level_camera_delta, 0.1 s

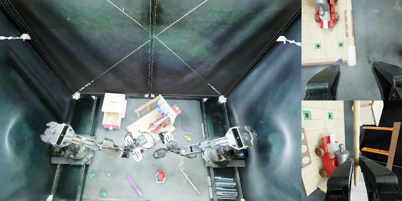R 76 1079 294, -63 51 59, -30 -86 42, 8. L -34 1072 213, 48 81 32, 57 -1 -82, 44. Camera 1248, 2 90 44, 100 -2 0

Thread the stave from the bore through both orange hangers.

R500500500500500500492 L503507506500500501501
